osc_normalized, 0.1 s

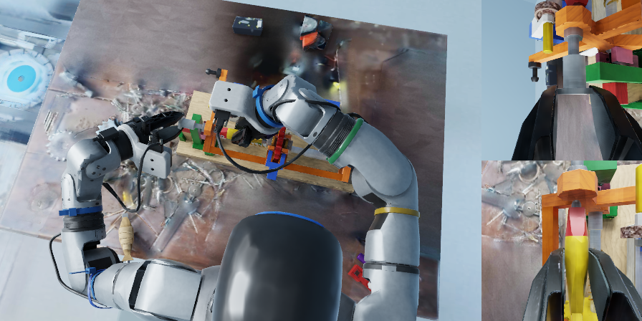R 279 101 126, -10 48 -87, 99 -4 -13, 17. L 283 206 130, 66 -65 -38, -48 2 -88, 24. Camera -1 41 859, 31 6 -95, 19 -98 0

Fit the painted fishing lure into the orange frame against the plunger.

[0.002, 0.002, 0.004, 0.008, 0.010, 0.003, 0.99, 0.000, 0.000, 0.000, 0.000, 0.000, 0.000, 0.75]
